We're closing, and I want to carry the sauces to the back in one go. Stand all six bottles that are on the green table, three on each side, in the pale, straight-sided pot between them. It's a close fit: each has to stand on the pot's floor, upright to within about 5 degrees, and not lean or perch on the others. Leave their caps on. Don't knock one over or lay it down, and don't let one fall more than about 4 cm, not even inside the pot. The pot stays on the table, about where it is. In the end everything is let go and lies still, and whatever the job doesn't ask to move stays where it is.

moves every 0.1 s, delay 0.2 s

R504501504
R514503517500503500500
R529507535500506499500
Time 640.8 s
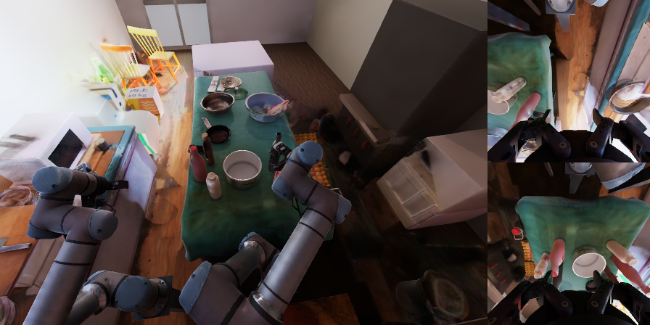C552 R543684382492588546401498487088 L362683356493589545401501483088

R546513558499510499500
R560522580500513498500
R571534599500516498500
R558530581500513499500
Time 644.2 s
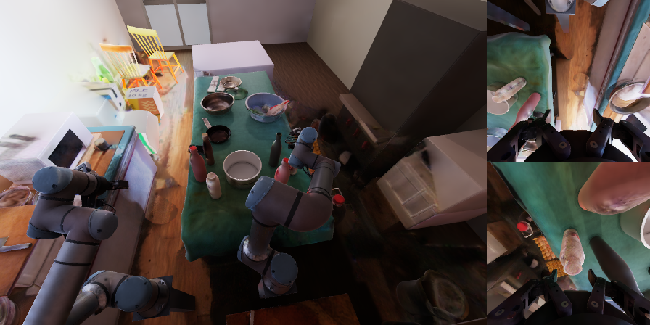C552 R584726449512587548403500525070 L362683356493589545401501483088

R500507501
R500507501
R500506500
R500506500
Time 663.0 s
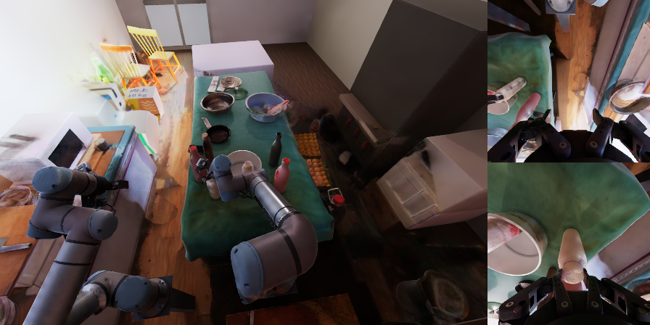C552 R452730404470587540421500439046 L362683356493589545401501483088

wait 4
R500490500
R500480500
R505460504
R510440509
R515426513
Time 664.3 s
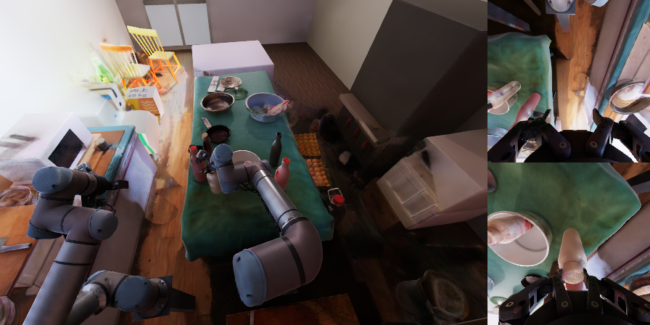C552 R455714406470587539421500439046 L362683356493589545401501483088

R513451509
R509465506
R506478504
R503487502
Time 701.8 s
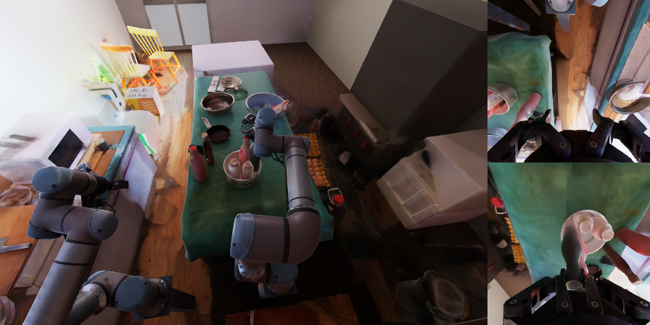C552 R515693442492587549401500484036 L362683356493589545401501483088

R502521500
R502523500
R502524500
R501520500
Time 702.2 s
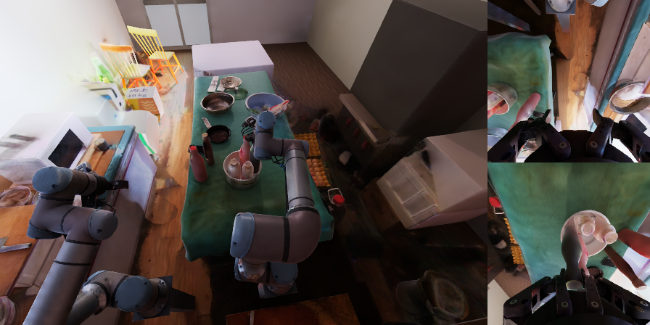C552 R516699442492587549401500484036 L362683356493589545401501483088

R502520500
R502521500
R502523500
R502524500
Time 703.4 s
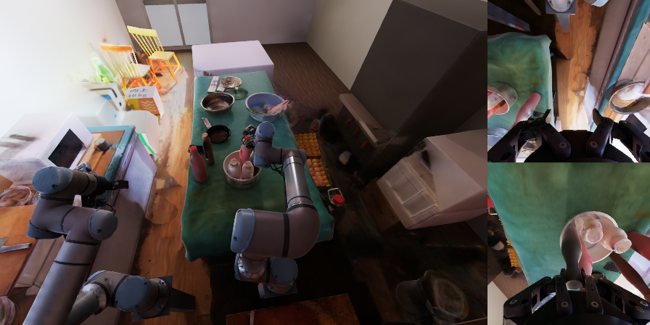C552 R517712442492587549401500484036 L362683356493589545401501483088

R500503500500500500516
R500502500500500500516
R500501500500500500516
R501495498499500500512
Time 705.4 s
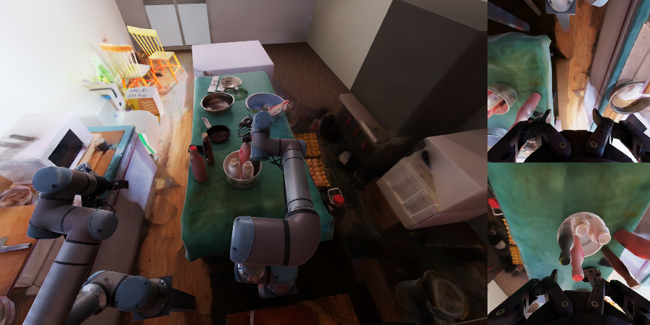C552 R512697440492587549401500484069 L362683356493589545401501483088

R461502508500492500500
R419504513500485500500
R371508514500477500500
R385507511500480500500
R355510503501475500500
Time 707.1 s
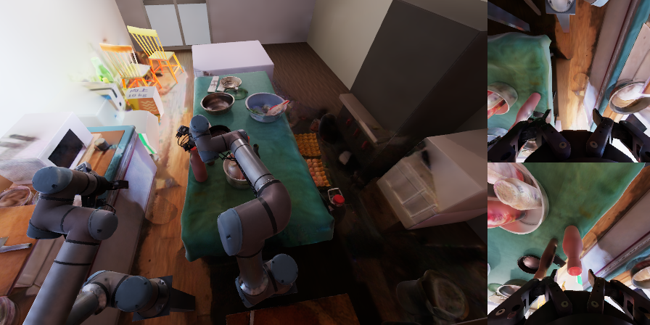C552 R429702434470587540420500440069 L362683356493589545401501483088

R498502500
R499502501
hold
hold
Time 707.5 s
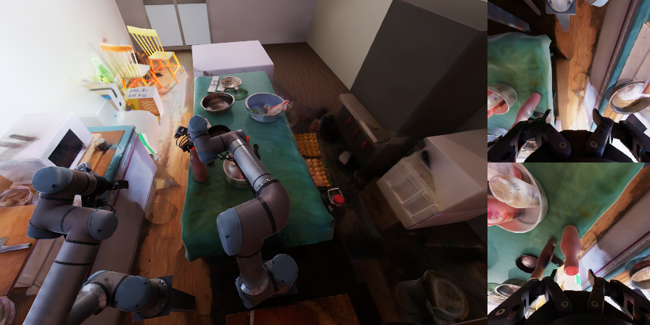C552 R427703434469587539421500439069 L362683356493589545401501483088

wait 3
R500503501
R499507502
R498510503
R498513503
R498514503
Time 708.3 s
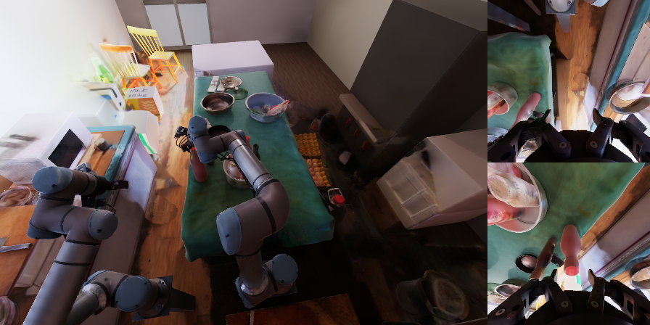C552 R427703434469587540421500439069 L362683356493589545401501483088

R498513503
R497512503
R497511503
R498511502
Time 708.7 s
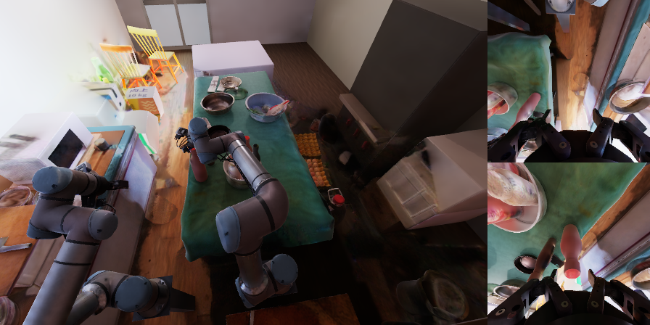C552 R426706435469587540421500439069 L362683356493589545401501483088

R498510502
R498509501
R498508501
R498507501
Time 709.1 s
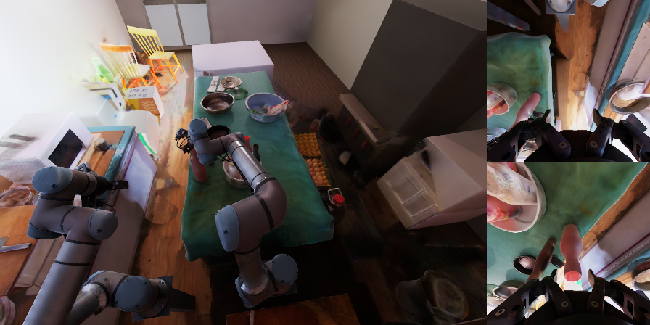C552 R426709436469587540421500439069 L362683356493589545401501483088

R499507501
R499506500
R499506500
R499506500
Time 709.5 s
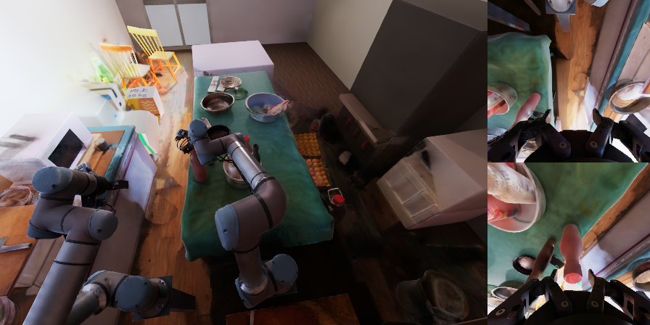C552 R425710437469587540421500439069 L362683356493589545401501483088

R499506500
R499505500
R499505500
R499505500
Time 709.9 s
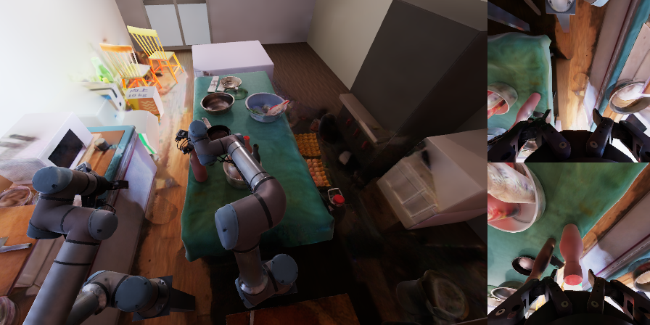C552 R425711437469587540421500439069 L362683356493589545401501483088

R499505500
R499506500
R499506500
R499505500
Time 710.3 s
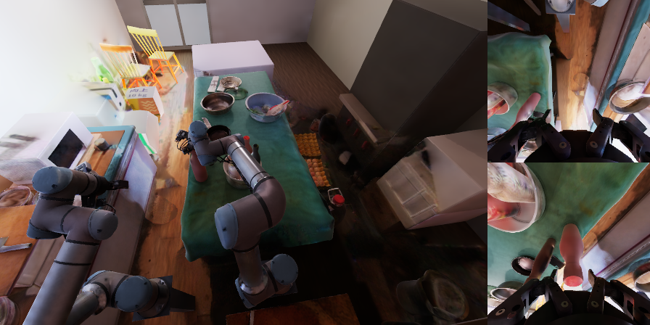C552 R425712437469587540421500439069 L362683356493589545401501483088

R499503500
R499502500
hold
hold
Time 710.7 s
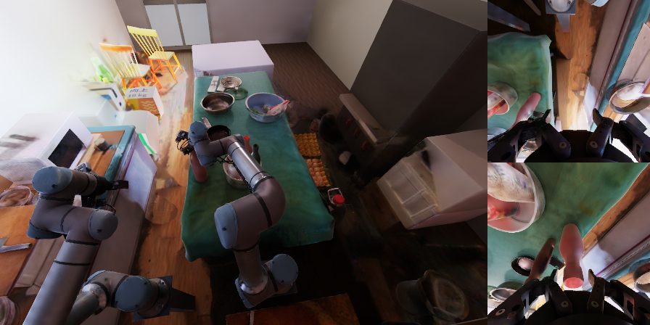C552 R425713437469587540421500439069 L362683356493589545401501483088

hold
hold
hold
R500500500500500500460
R500500500500500500460
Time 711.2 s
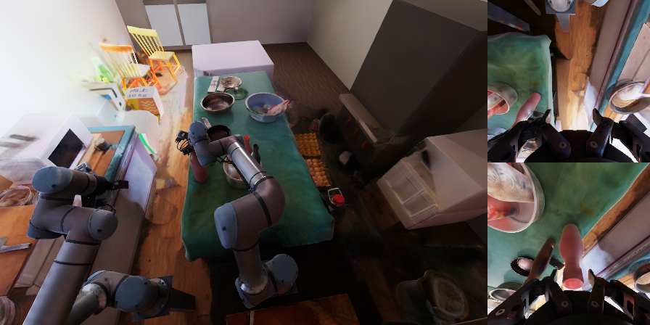C552 R425713437469587539421500439069 L362683356493589545401501483088

R500500500500500500460
hold
R500500500500500500460
R500500500500500500460
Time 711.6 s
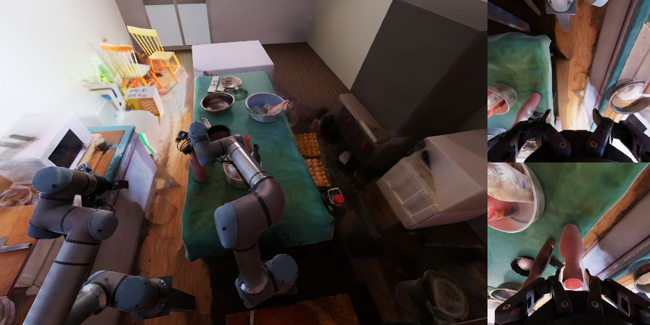C552 R425713437469587539421500439054 L362683356493589545401501483088

R500500500500500500460
R500500500500500500460
hold
hold
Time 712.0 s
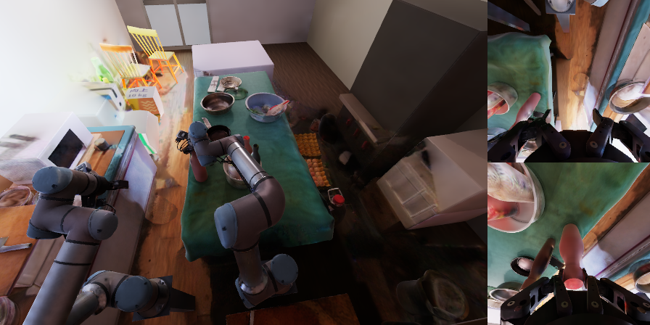C552 R425713437469587539421500439042 L362683356493589545401501483088

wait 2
R501490500
R501480500
R510464501
R518449503
R529438504
R536433505
R540432506
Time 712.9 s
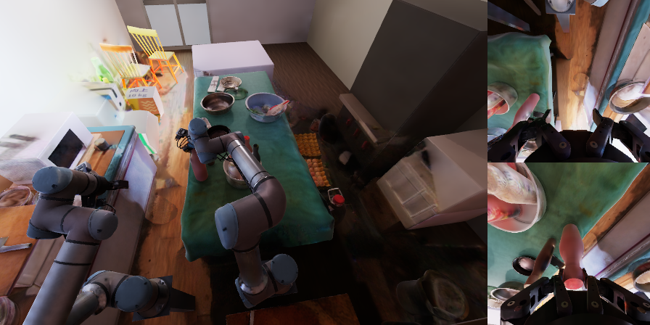C552 R426708437470587538421500439042 L362683356493589545401501483088

R543431506
R544431506
R545430506
R534445504
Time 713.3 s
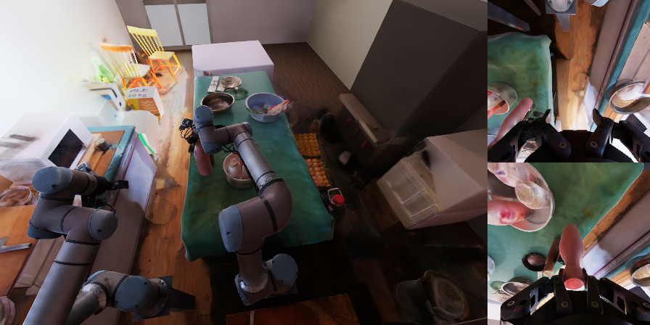C552 R435693439470587539421500439042 L362683356493589545401501483088

R524461503
R514475501
R507485500
R504490500
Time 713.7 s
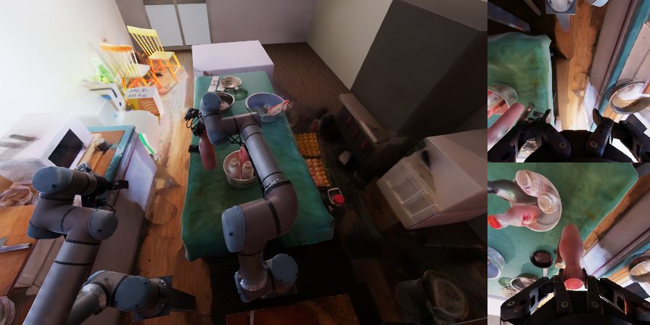C552 R443681440470587539421500439042 L362683356493589545401501483088

R502493500
R501494500
R500496500
R500498500
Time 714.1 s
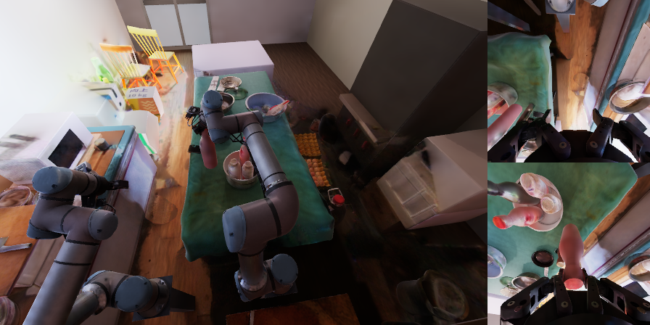C552 R445678440470587539421500439042 L362683356493589545401501483088

hold
hold
hold
hold
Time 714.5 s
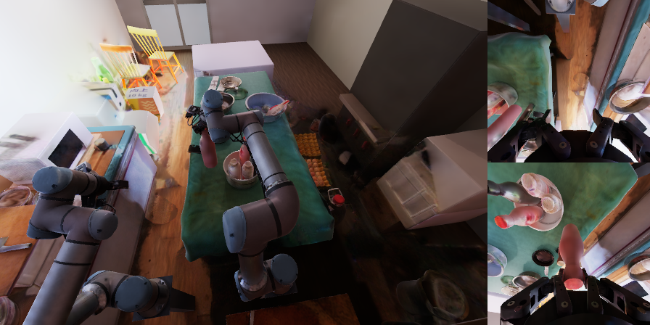C552 R445677440469587540421500439042 L362683356493589545401501483088

R528502515500509500490
R583503539500525500490
R613503549500534500490
R602502543500530500490
R574501529500522500490
R543501516500513500490
R521501507500507500490
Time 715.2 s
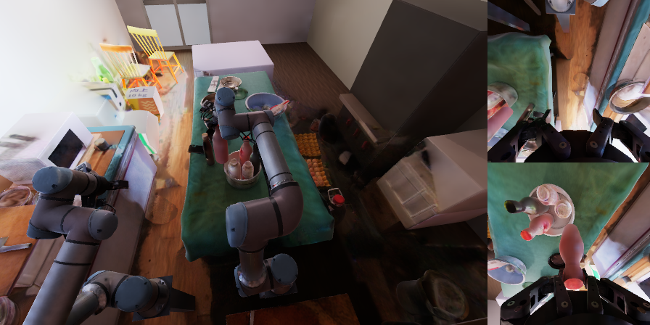C552 R466678450479587545410500457042 L362683356493589545401501483088

R510501503499503500490
R505501501
R502500500
hold
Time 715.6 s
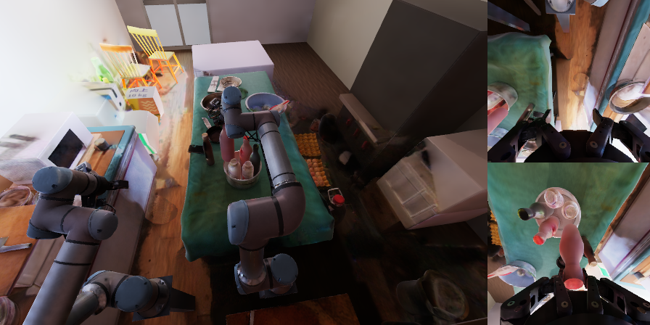C552 R473678453482586547406500465042 L362683356493589545401501483088

hold
hold
R498501500
R498501500
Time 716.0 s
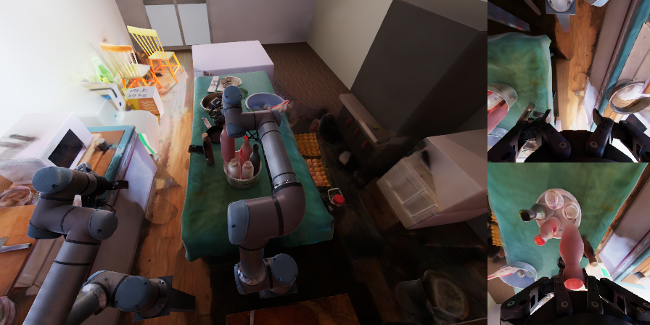C552 R474678453483587546406500465042 L362683356493589545401501483088

R498501500
R499501500
hold
hold
hold
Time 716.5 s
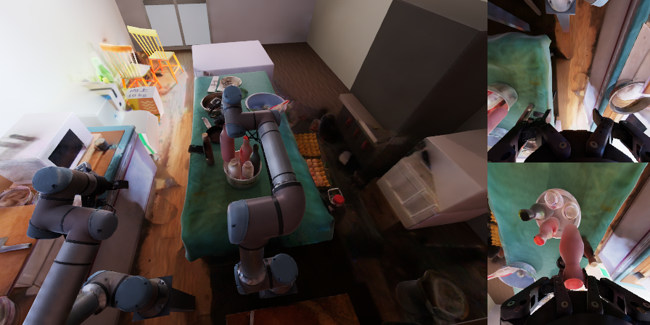C552 R474678453482587546406500465042 L362683356493589545401501483088

R506502498
R511503496
R517505494
R521503492
R519503493
R516508494
R512512495
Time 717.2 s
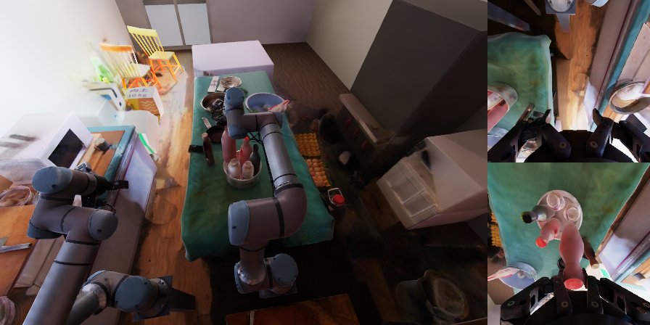C552 R477679452482587546406500465042 L362683356493589545401501483088

R509516496
R508519497
R505520498
R504522499
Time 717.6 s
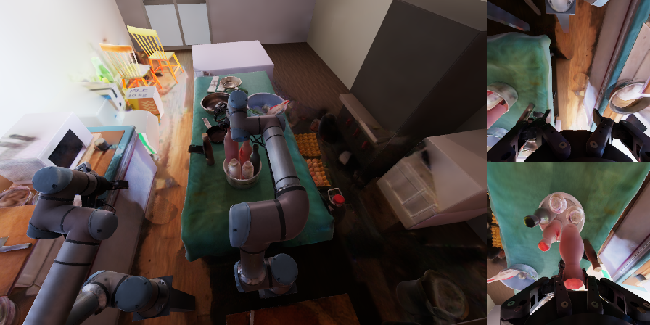C552 R480682451482587546406500465042 L362683356493589545401501483088

R502522499
R501523499
R501518499
R500518500
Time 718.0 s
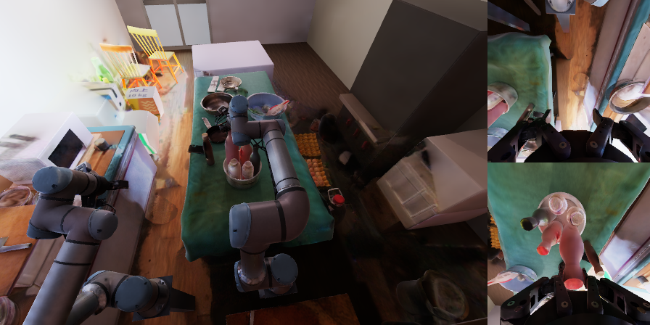C552 R480687450482587546406500465042 L362683356493589545401501483088

R500518500
R500520500
R500523500
R500519500
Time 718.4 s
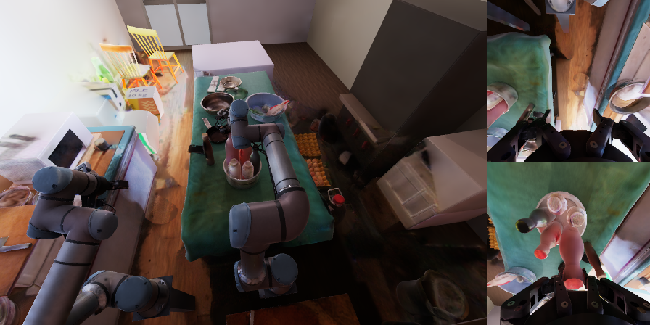C552 R480691450482587546406500465042 L362683356493589545401501483088

R500520500
R500520500
R500522501
R499524501
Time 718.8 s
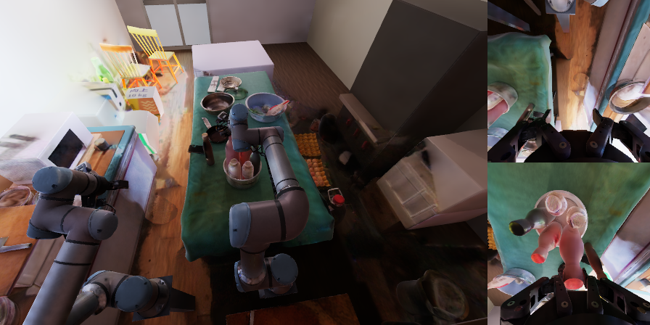C552 R480697450482587546407500465042 L362683356493589545401501483088

R499520501
R499520500
R500521500
R500522500
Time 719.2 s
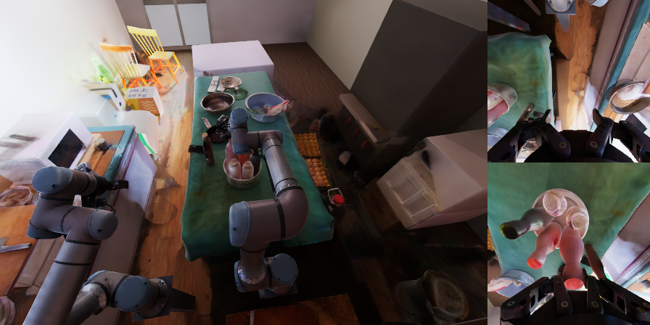C552 R480702450482587546407500464042 L362683356493589545401501483088

R500524500
R500519500
R500518500
R500516500
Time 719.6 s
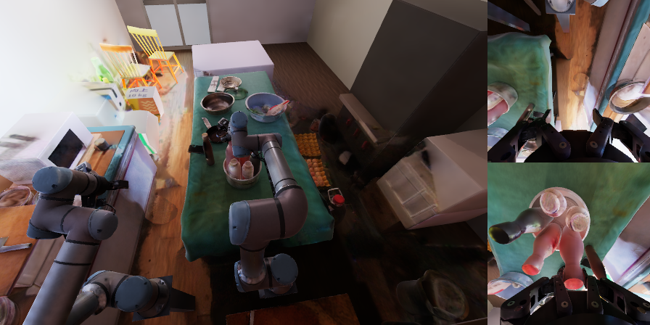C552 R480707451482587546407500465042 L362683356493589545401501483088

R500513500
R500511500
R500508500
R500506500
